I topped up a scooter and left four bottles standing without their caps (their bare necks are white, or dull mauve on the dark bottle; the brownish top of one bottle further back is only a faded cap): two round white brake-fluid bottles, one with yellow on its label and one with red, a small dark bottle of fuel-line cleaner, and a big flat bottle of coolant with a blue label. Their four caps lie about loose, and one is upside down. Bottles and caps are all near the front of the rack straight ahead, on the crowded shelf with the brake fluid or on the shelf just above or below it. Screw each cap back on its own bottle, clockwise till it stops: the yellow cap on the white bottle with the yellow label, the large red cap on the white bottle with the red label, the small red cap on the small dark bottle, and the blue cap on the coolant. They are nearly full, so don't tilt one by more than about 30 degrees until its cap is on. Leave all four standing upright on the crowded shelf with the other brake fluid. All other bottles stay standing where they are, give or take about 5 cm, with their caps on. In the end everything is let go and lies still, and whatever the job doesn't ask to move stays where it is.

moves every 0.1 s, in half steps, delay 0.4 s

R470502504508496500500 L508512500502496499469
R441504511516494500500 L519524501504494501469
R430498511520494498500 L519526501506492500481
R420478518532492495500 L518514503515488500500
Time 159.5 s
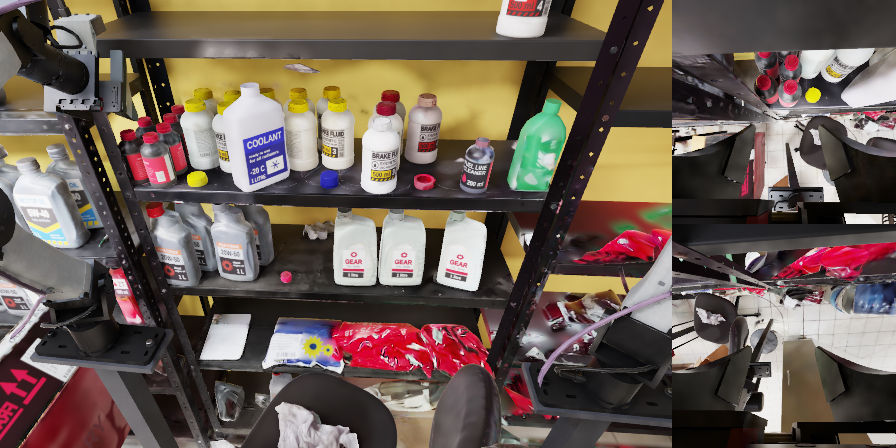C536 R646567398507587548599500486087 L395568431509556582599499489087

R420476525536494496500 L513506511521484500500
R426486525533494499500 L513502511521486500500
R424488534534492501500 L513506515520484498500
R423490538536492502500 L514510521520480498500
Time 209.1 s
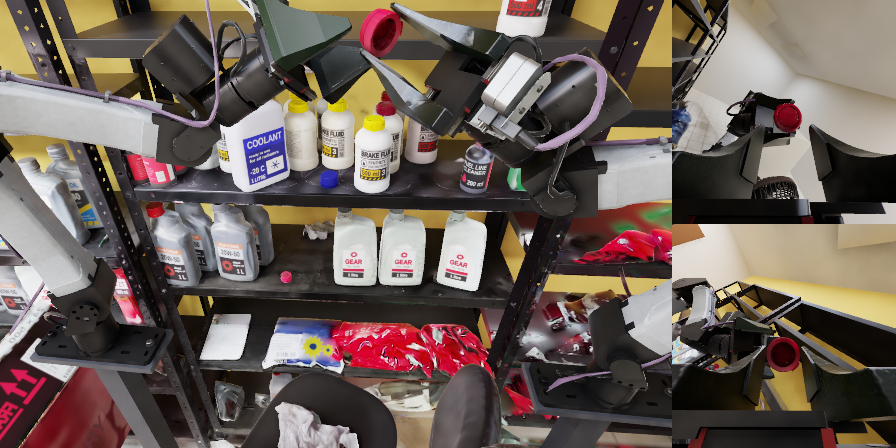C536 R508520358422439492559422523047 L505522364583446489452439437062

R507494496
R507494496
R504496499
hold
hold
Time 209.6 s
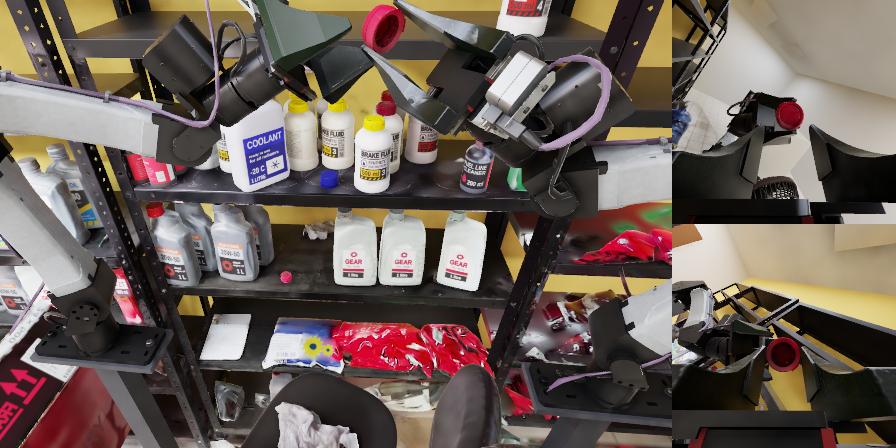C536 R508519357422437492560423523047 L505522364583446489452439437062

hold
hold
hold
hold
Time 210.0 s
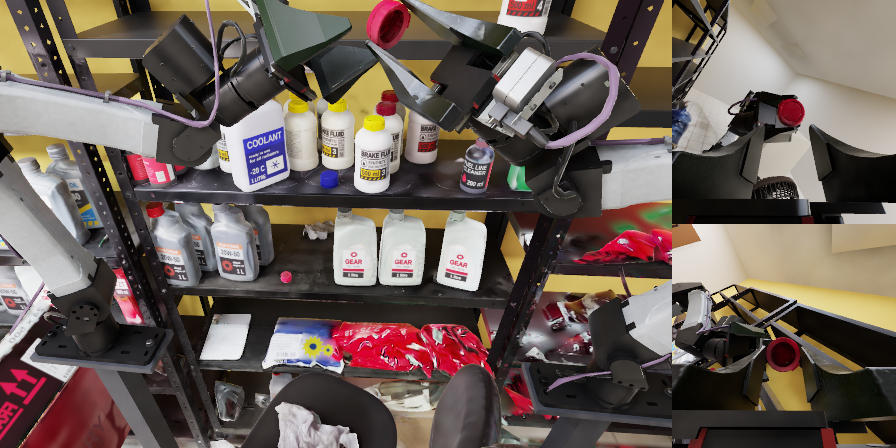C536 R509518357423437491560424523047 L505522364583446489452439437062

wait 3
L506494492503500503500
L512490482508502506500
L522480483507502504500
L528462490506498498500
L533456493505498496500
L533458493503498497500
L522466498
L511476501
L502482506503496497500
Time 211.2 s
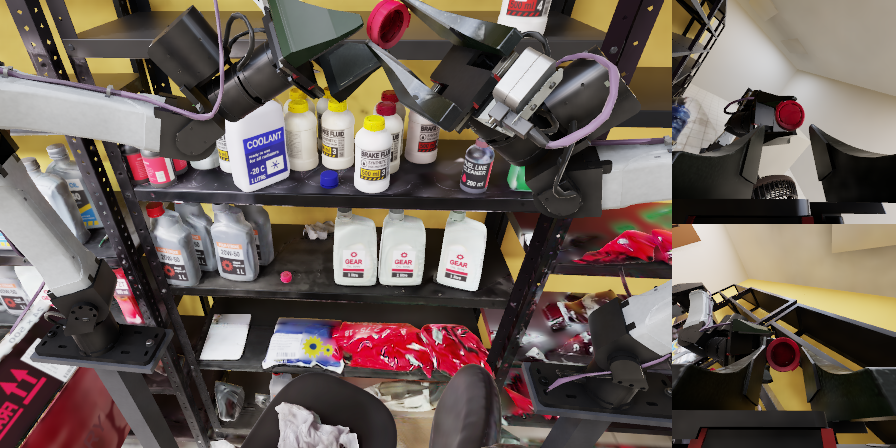C536 R509518357423437491560424523047 L508521361584448487452438438062

L502480506503496495500
L500480506503496495500
L500480506503496495500
L497482505503496495500
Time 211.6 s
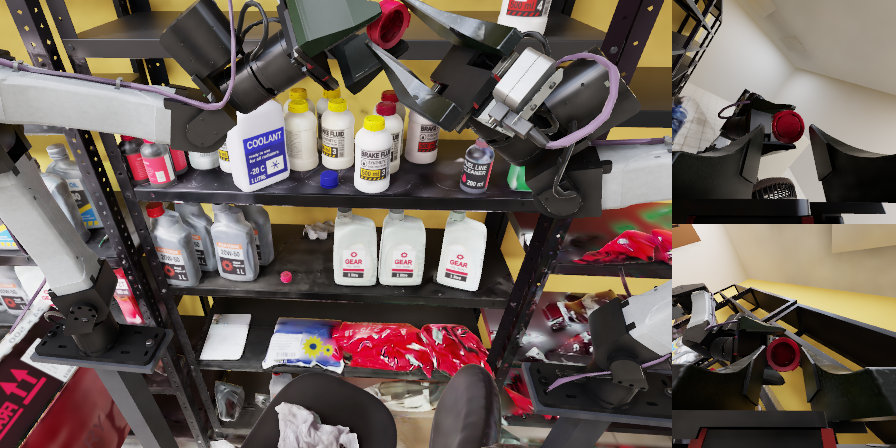C536 R509518357423437491560424523047 L511518360584448485451439438062

L499488504
L501496504
L501498504
L501500504
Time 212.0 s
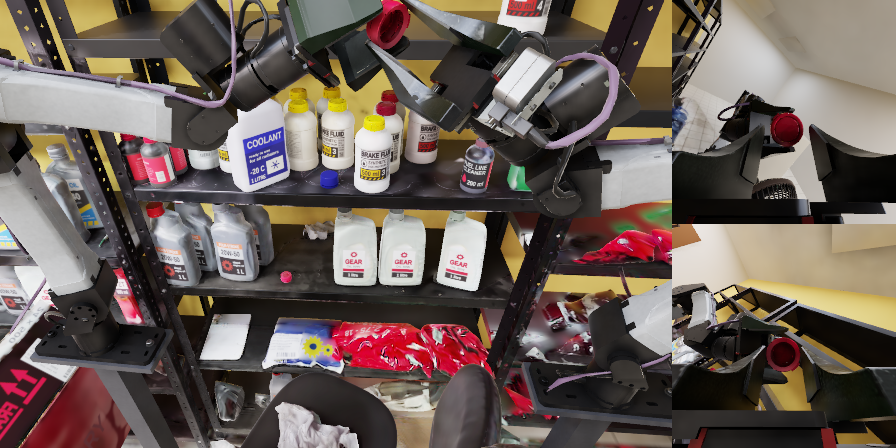C536 R509518357423437491560424523047 L512517360584447485451440437062

hold
L502500506498498501495
L503500510498498501494
L502500508500500500460
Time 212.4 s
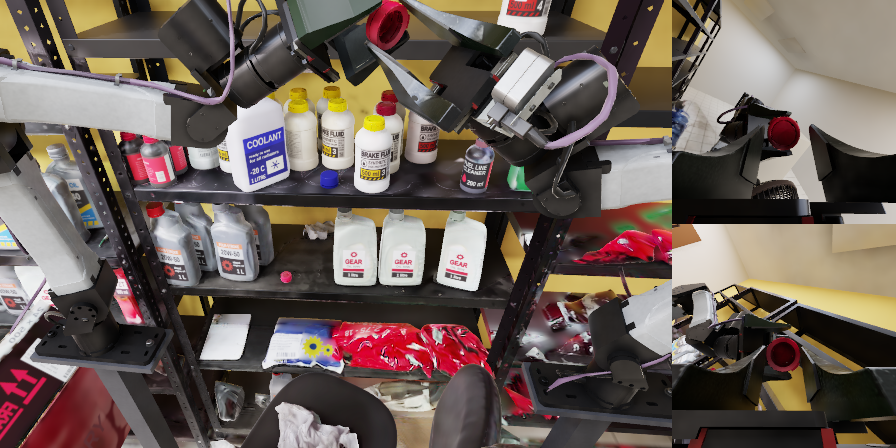C536 R509518357423437491560424523047 L511516360583447485451441436062

L502500506500500500460
L499498502500500500460
L499498502500500500460
L497498503500500500460
L497498503
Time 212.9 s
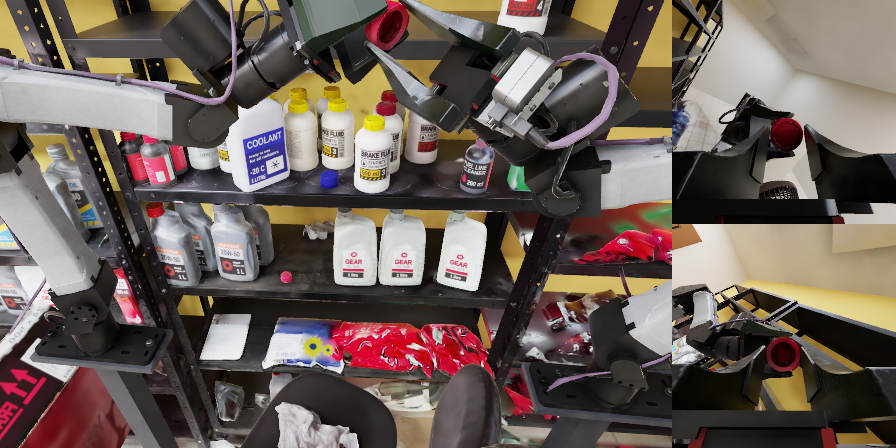C536 R509518357423437491560424523047 L512516360584447486451440436047

L499498502
L499498502
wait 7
R500502500498502501514
R500502500498502501511
R500502500500502500510
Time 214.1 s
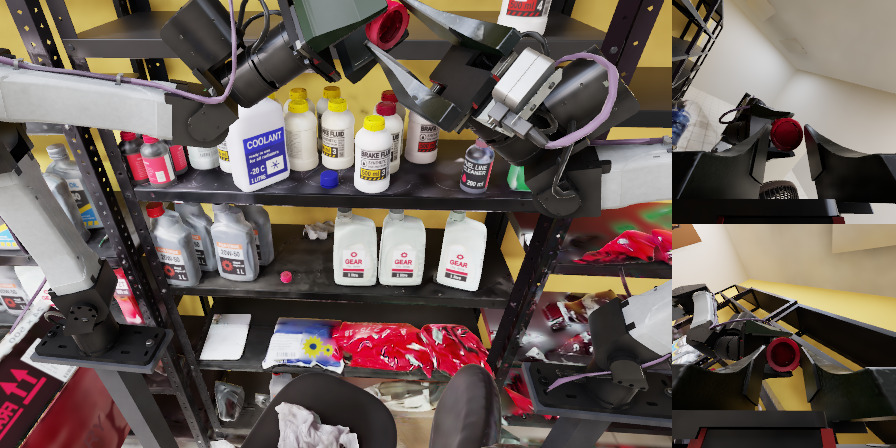C536 R509518357423437491560424523047 L512516360584447486451440436047

L498498494
L498500492
L498500492
R518514497 L498500492
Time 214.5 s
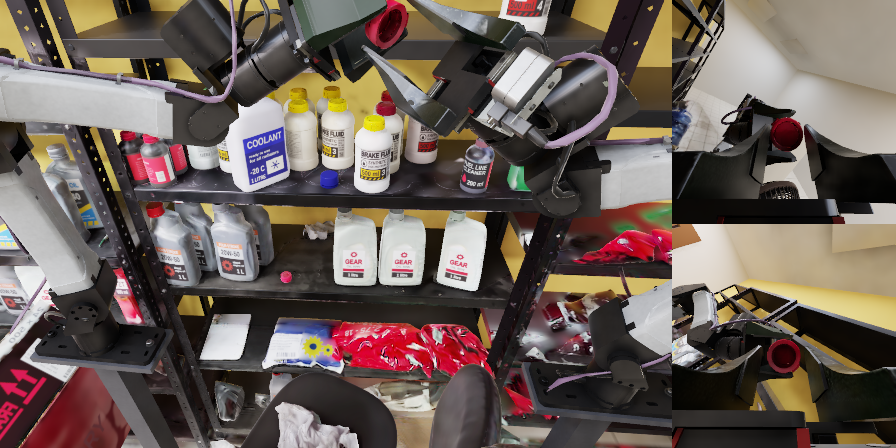C536 R509518357423437491560424523058 L512516362584447487452440436047

R536528494 L498500492
R552540492 L492514488503494512490
R559538489 L484524482506484521490
R564522513490502503529 L478532479508478529490
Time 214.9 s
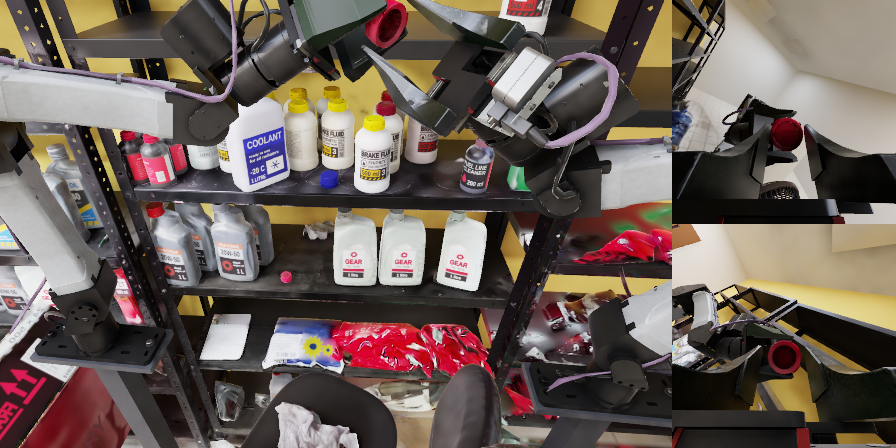C536 R509518357423437492560424523058 L512516362584447487452440436047

R571504538480504504529 L471536485511474530490
R573494552474506503519 L481550497511472532490
R562500557466504499500 L490570503511470538490
R550512565459502495500 L495584504510470543490
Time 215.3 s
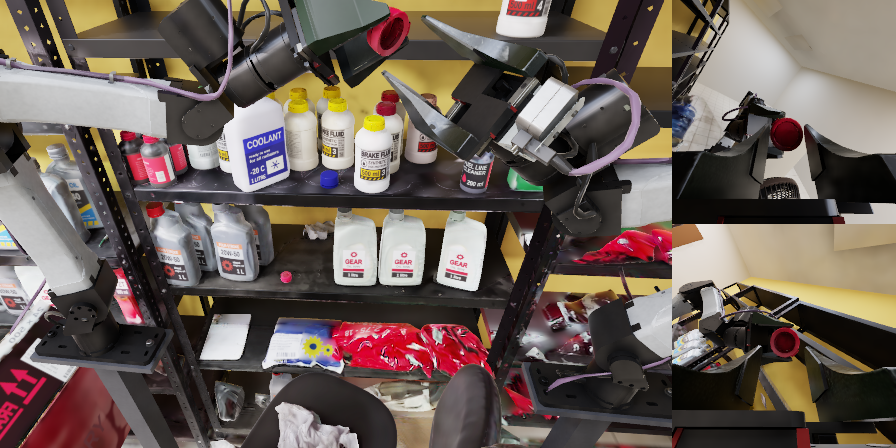C536 R515524355422438493560423523063 L512517359587452488456438434047

R532520562460500491500 L491580505511472540490
R535514565457502494500 L481574505513472540490
R541502563455502496500 L474570505513470540490
R539494551462502498500 L475560507512474534490
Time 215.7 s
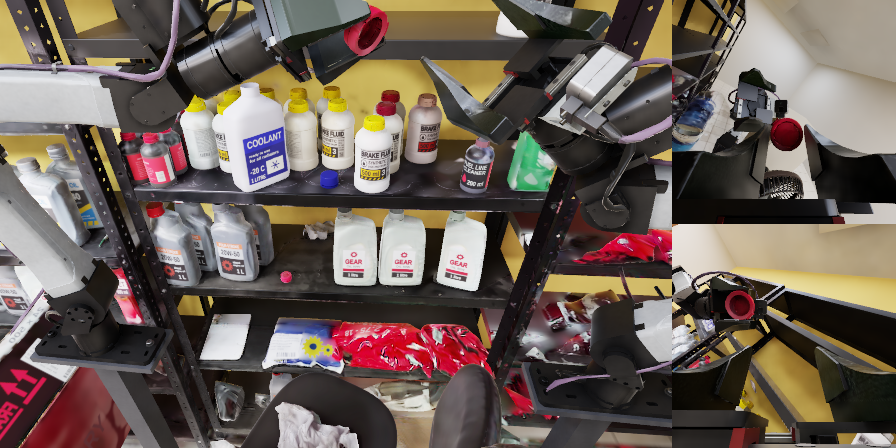C536 R529520363426432504566430525086 L507518355592461494469438428047

R544488552461502501500 L469556509514474535490
R543494556457502502500 L463552510517472537490
R534498548463502500500 L465536508514476529490
R536500546461500501500 L459532509517474531490
